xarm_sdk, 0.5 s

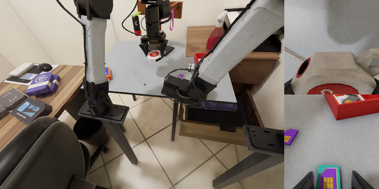R 205 -47 15, 86 -9 -50, -9 -100 4, 43. L 301 148 105, -19 -5 -98, -5 -100 6, 72. Camera -241 4 438, 62 29 -73, 28 -95 -14
right.set_servo_cartesian([205.3, -47.3, 15.1, 175.9, -59.8, -1.5])
right.set_gripper_position(376)
left.set_servo_cartesian([300.5, 147.6, 105.2, 176.7, 10.9, -3.7])
left.set_gripper_position(622)

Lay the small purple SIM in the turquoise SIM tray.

right.set_servo_cartesian([166.9, -20.6, 23.7, 184.5, -56.8, -8.0])
right.set_gripper_position(382)
left.set_servo_cartesian([300.4, 147.8, 105.3, 176.6, 10.9, -3.6])
left.set_gripper_position(265)
